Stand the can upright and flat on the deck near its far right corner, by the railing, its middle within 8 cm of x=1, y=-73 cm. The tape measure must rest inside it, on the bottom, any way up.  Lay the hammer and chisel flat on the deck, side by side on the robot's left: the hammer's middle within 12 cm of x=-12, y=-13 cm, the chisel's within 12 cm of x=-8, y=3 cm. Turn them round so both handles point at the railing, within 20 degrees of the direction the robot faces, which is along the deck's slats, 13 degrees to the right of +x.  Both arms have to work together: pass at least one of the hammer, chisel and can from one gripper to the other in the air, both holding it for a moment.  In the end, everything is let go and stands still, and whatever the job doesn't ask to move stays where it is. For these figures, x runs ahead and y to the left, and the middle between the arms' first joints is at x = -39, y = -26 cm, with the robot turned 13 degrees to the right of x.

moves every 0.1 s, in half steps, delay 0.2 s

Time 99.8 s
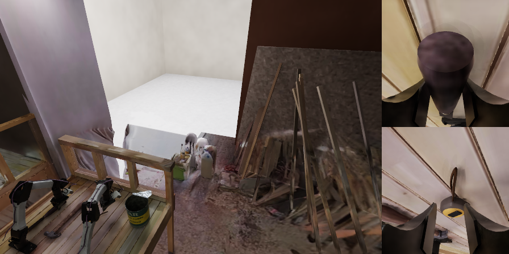C527 R324826525492600501564506424040 L220839538493600503591507458042

R501502498 L485502505500496508490
L485502506502494508490
L485502505502496508490
L485502505500496508490
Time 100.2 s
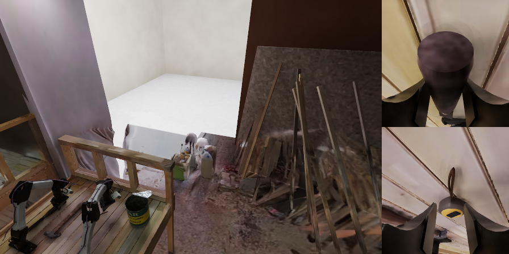C527 R324827525492600500564505424040 L220839538493600503591507458042

R501510498498502501500 L485502505502494508490
R499522498496504499500 L485502505502494508490
R500540500492504500500 L485502505500496508490
R502556499489504499500 L485502505502496508490
R502564499489504499500 L485502505502496508490
R501546502494504500500 L485502505502494508490
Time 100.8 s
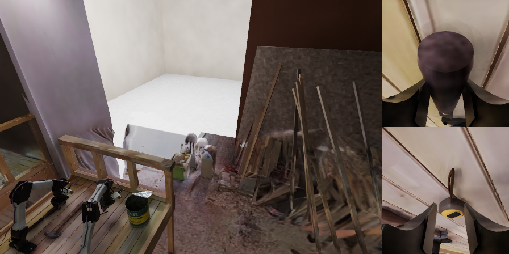C527 R324830524492600497563503423040 L220839538493600503591508458042

R501536504 L485502505500494508490
R500534508500502500500 L485502505500496508490
R500536508 L485502506502496508490
R501532512 L485502506502496508490
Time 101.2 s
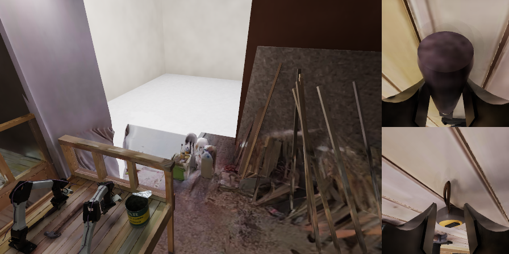C527 R324835523492599492562499422040 L220839538493600503591508458042

R501534510502502499500 L485502505502496508490
R500532508 L485502505502496508490
R502534506 L485502505502496508490
R502534506500502500500 L485502505500496508490
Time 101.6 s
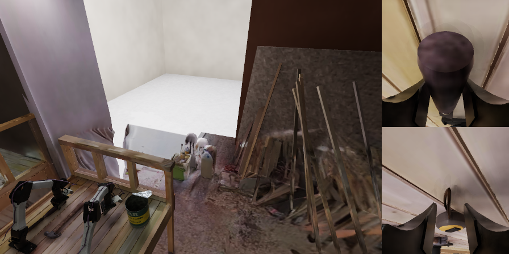C527 R324837523492599492562499422040 L220839538493600503591508458042

R502530506 L485502505500496508490
R500524508 L485502505502496508490
R500520506500500500460 L485502505502496508533
R500520506500500500460 L485502505502496508533
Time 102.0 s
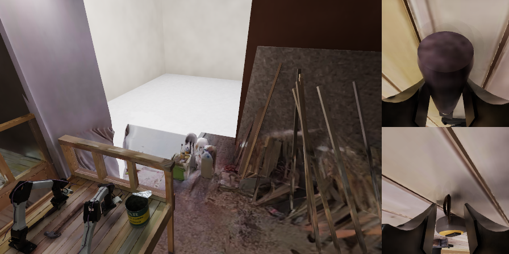C527 R324839523492599492562498422040 L220839538493600503591508458042

R502518506500500500481 L487502504500496506529
R502516506502500499491 L505506496
R502516506502500499490 L509506495
R502516506502500499490 L509506495
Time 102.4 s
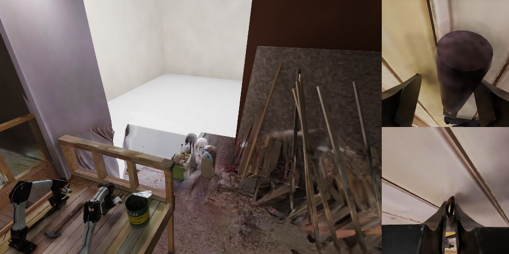C527 R324840524492599491561498421011 L216838539489599505591512460073

R502516506 L509508495
R502516506 L509506495
R502514506 L509506495
R502514506 L509506495
R501514504 L509508495
R502514506 L509506495
R502516506 L509506495
R501514504 L509508495
R501514504 L509506495
R501514504 L509506495
R501516504 L509506495
R501514504 L509508495
R501516504 L511508495
R501516504 L509508495
R501510504501500498490 L509496495
R502504506505500494490 L509482495
R501482504511500486490 L510450493498498499500
R499460502517500478491 L510416493499498498500
R493426498525498465490 L508380485507494494513
R488392495533496457491 L508356477514490490513
R493364496541496455491 L504348457524482482508
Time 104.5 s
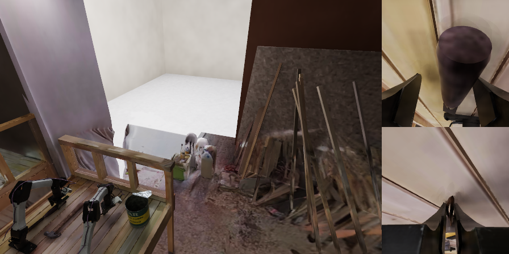C527 R323838523499600494561496421011 L217834540489599503591512461078

R502338501546498459491 L504346449535476477500
R524336510549498467491 L501370448532476476500
R538348510545498474491 L500404444525478478500
R548362507539496476491 L502432445517482480500
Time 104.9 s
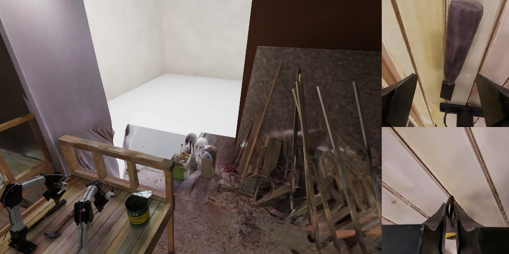C527 R319823522521597511565495424011 L216814537495598519595511472086

R550370506537494478491 L505446453514484483500
R550370506536488479491 L506446458514486483500
R550362508538486480491 L506444465516488485500
R543380510533488486491 L505454469513492488500
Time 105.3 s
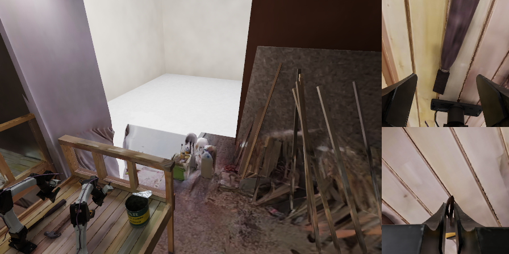C527 R324809523530592524566498425011 L215808532499597525598506480086

R544374514537488485491 L506460471511494488500
R548368515540488486491 L507464473509496489500
R551350518545486484491 L505464474510496491500
R541364519544488487491 L505466475508496491500
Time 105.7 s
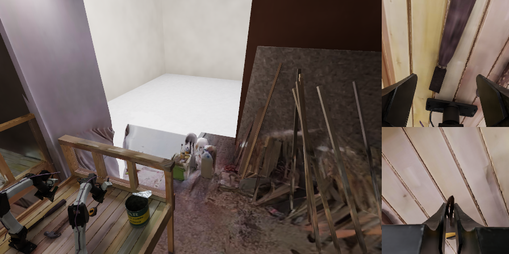C527 R329801523535588531571497429011 L215805530501596529599504484086

R533380519541492490491 L506466477508498493500
R533376521541490490491 L506470479508498493500
R540366523544488487491 L504470480508498493500
R549344525550488485491 L504470480508498493500
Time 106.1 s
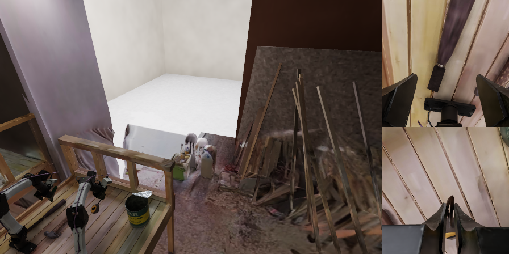C527 R333792523537584540574499433011 L215804529501595530599503485086

R544354520549492488491 L505470482508500493500
R534368517545494491491 L505470482508500493500
R534366517547492488491 L505472482507500494500
R541354519548490486491 L505472482507500494500
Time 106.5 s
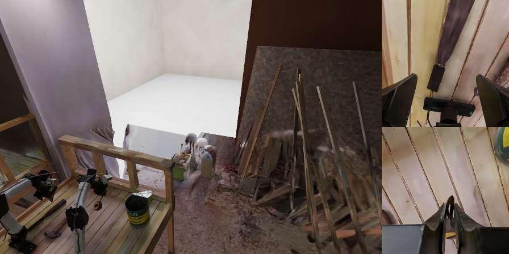C527 R337783525538578549578501437011 L215804529501595530599503486086

R550336521553488482491 L505472482507500494500
R544348516550492485491 L505472482507500494500
R534362511547494488491 L505472482507500494500
R534354511549492488491 L504474484507500494500
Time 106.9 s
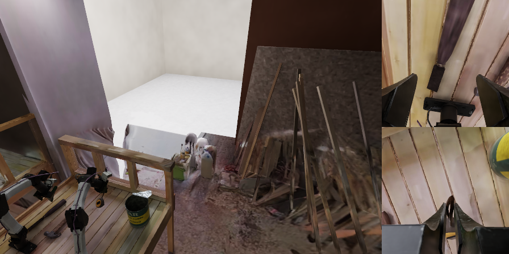C527 R341776527539573556581502441011 L216804529502595530599503485086

R542340515554490486491 L503482491505500496500
R539348513553492488491 L503492495
R541334511557490487491
R526350509552492491491
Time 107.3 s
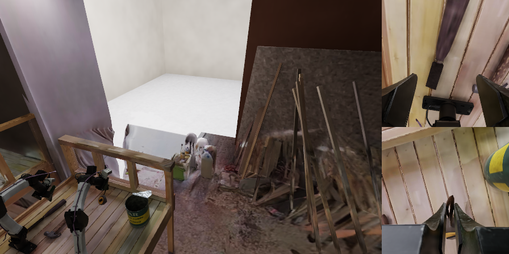C527 R345769528540567562583501445011 L216801527504594533599501486086

R518362511548492492491
R533358507550488492491
R554348505552486487491
R549356502551488489491
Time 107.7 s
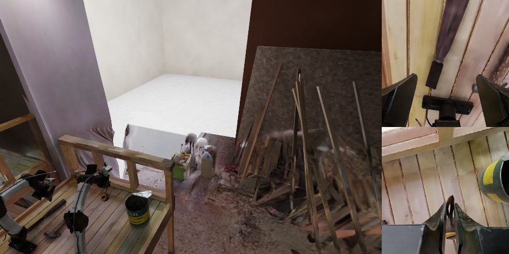C527 R348763528541562567585501448011 L216801527504594533599501486086

R544356500551486489491
R548374498547482488491
R564390498544480487491
R580396495543480483491
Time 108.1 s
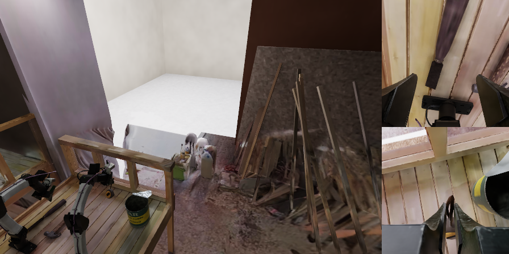C527 R357754528541554574587502450011 L216801527504594533599501486086

R586394493544480481491
R578388496546476480491
R574386497548474478491
R551384502546476480491
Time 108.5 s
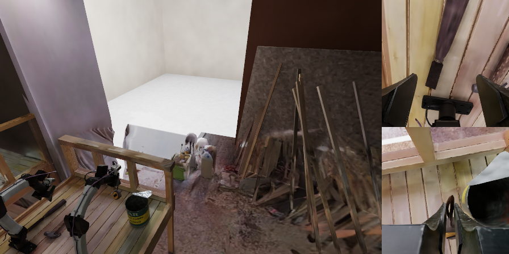C527 R373756525540553575588501453011 L216801527504594533599501486086

R548386500546474478491
R554384499545474476491
R563388496544472472491
R553388495544478472491
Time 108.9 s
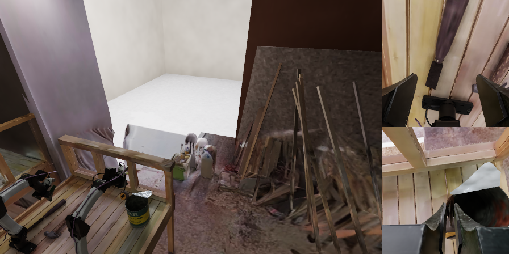C527 R384756524536550579591502458011 L216801527504594533599501486086

R552400499541478471491
R549412502538476472491
R545412503538476472491
R540434507534480473491
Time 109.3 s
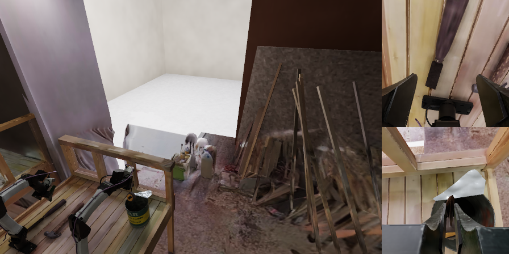C527 R395758522533547582592501462011 L216801527504594533599501486086

R529462514526482476491
R516474518523482479491
R510476518521484479491
R507480523521486479491
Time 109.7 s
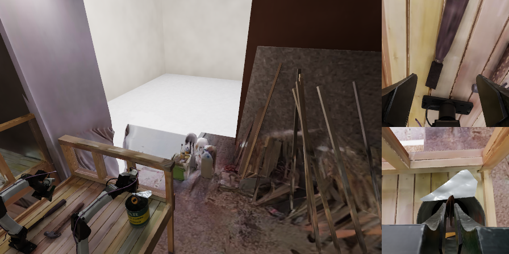C527 R402765520530549582594501465011 L216801527504594533599501486086

R509492524520488482491
R509468522523490481491
R509470524522490481491
R510478526520490482491
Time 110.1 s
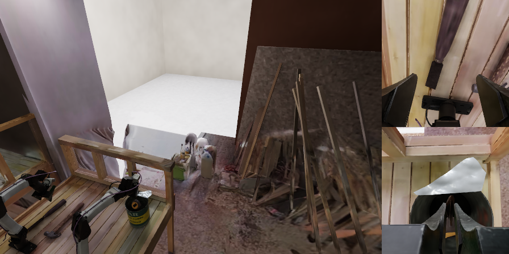C527 R401778520527555579594501467011 L216801527504594533599501486086

R512492526516492483491
R513510523511492486491
R516518525509494487491
R516514526508494485491
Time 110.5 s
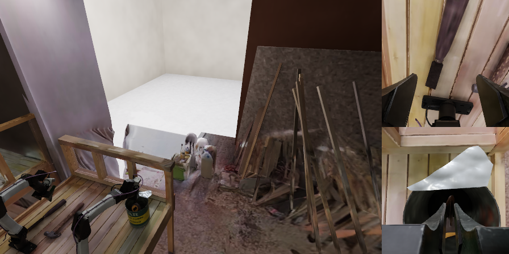C527 R401785519526559577595501468011 L216801527504594533599501486086

R516522525506494486491
R516526526506494486491
R516518526508494485491
R518526526505496488491
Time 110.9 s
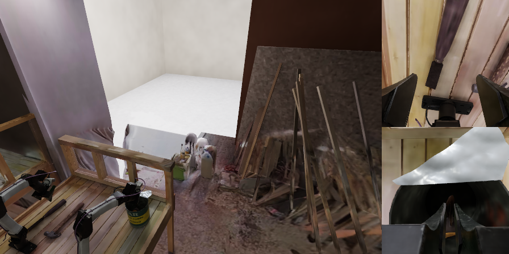C527 R400797519523566572595501469011 L216801527504594533599501486086

R518528526505496488491
R518518526507496488491
R515518523507496488491
R515510523507496488491
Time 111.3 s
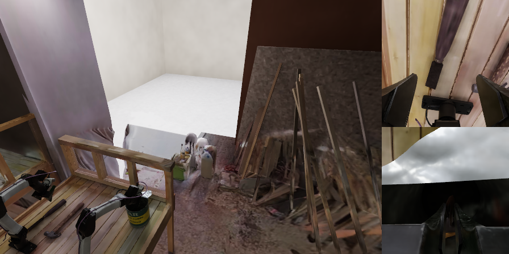C527 R400809518520572566595502469011 L216801527504594533599501486086

R516510518507496489491
R516500518509496489491
R515500514507496489491
R512498513507496489491
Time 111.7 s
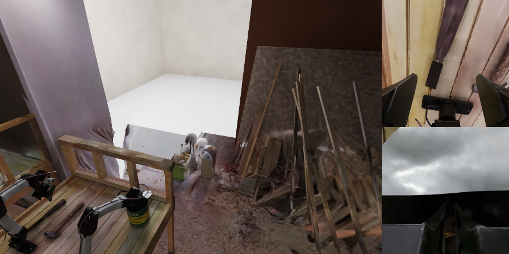C527 R400814518520575564595501469011 L216801527504594533599501486086

R512500511505496490491
R512496511507496489491
R511496509506496492491
R511496509506496492491
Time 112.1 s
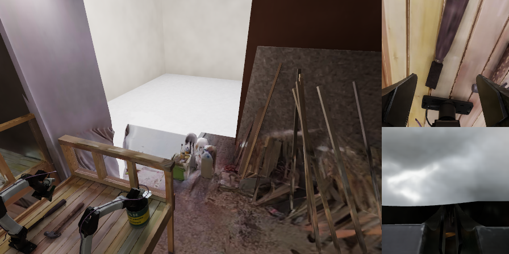C527 R400816518519575563595501469011 L216801527504594533599501486086

R509496503506496492519
R506496498504498493519
R505494494505498494515
R506488498506498492500
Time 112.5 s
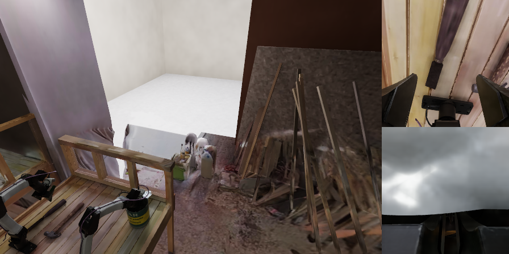C527 R399818517519576562595501469028 L216801527504594533599501486086

R507482502508496491500
R510478505508496491500
R511474507510496491500
R511474507510496491500
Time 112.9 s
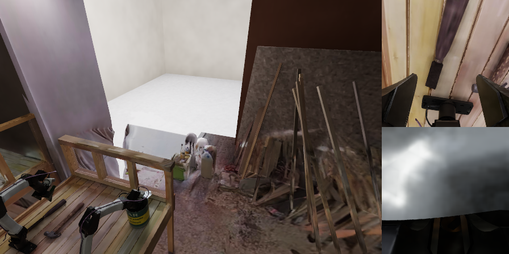C527 R399820516519578560595501469028 L216801527504594533599501486086

R511474507510496491500
R511474507510496493500
R511474507510496493500
R509474508510498493500
R507474508510498493500
R507474508510498493500
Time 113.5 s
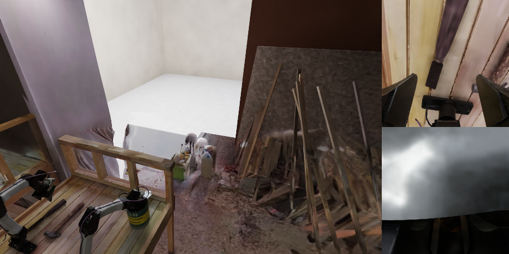C527 R399820516518578560595501470028 L216801527504594533599501486086

R509474508510498493500
R509472508510498493500
R509472508510498493500
R509464510510498493500
R509454510510498493500
R509428510510498493500
R511402509510498493500
R514366512512498492500
R514348511512498492500
R506342500512498492500
R499346490510498493500
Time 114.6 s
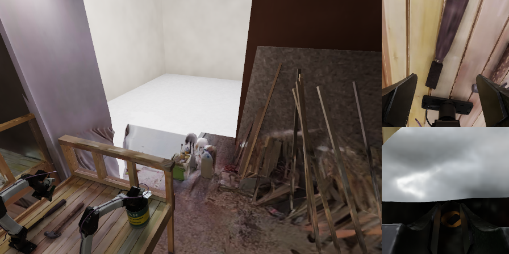C527 R400808518520576562595500470028 L216801527504594533599501486086

R492348479510496493500
R491340476512496492500
R488350468512496492500
R488368460511498495500
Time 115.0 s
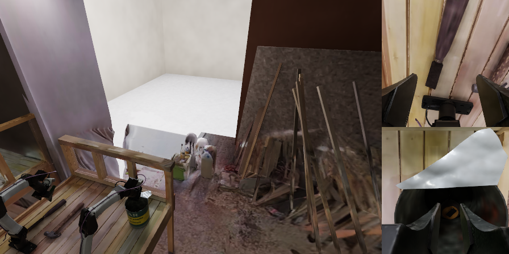C527 R401785519522571566595498470028 L216801527504594533599501486086

R483424442502498499540
R479464429495498504540
R476492426492496507540
R473490431497496503520
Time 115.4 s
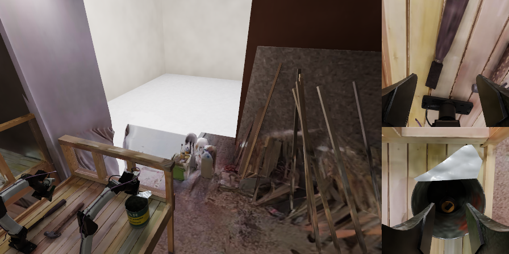C527 R400771513525570567595496469067 L216801527504594533599501486086

R475482443502494501513
R477476459506494500500
R483474472508492500500
R484478475508492500500
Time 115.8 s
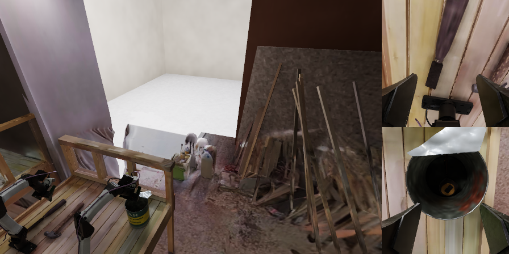C527 R397774503523575562595498468086 L216801527504594533599501486086

R483480478508492500500
R483476478508494500500
R484472482510494497500
R484472482510494497500
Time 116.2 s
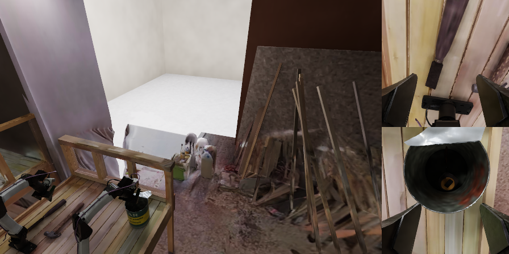C527 R397776501521577560595498469086 L216801527504594533599501486086

R486474479510494499500
R487472485512494499500
R490470488512494497500
R490468495512494497500
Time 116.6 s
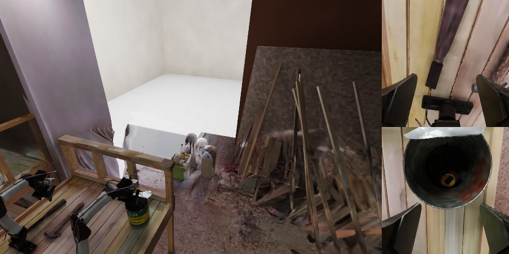C527 R396776498521578559595498469086 L216801527504594533599501486086

R489468497512494497500
R491468497512494497500
R491468497512494497500
R491468497512494497500
R489468497512494497500
R489468497512494497500
R491470497512496497500
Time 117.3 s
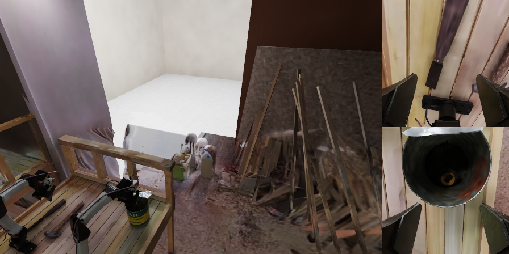C527 R396776498521578559595498469086 L216801527504594533599501486086

R493474498510496499500
R494478500510496499500
R494480500510496499500
R494480500510496499500
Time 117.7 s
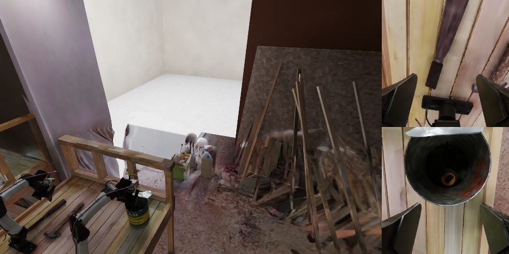C527 R395775498521577560595498469086 L216801527504594533599501486086

R494480500510496497500
R496478499510496497500
R496476501510496497500
R496476501510496497500
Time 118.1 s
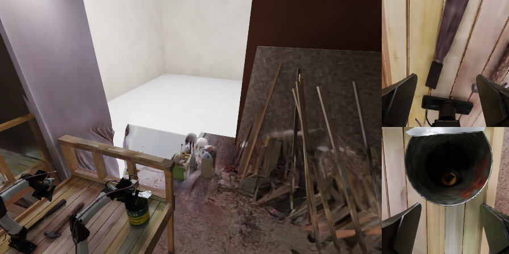C527 R395775497520577560595499470086 L216801527504594533599501486086

R496476501510496497500
R496476501510496497500
R496476501510496497500
R496476501510496497500
R498478501510498497500
R498480501508498498500
R501488504
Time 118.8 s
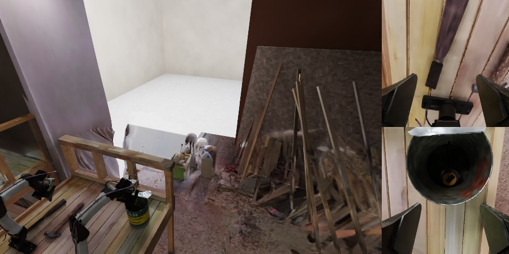C527 R394774497520576562596499471086 L216801527504594533599501486086

R502496506
R504496505
R504498505
R504498505
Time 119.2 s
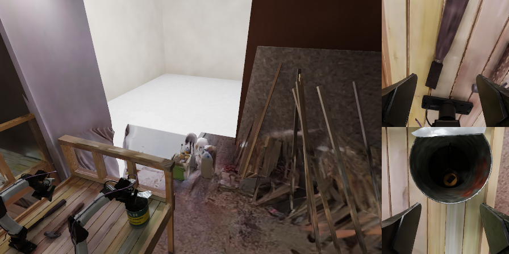C527 R394773497520575563596499471086 L216801527504594533599501486086

R504498505
R504498505
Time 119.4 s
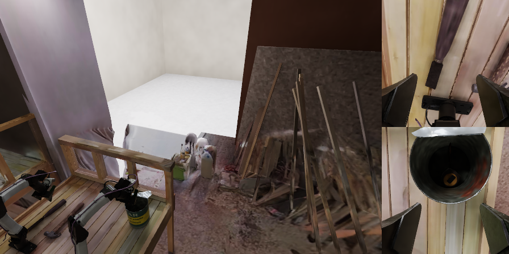C527 R394773497520575563596499471086 L216801527504594533599501486086

done
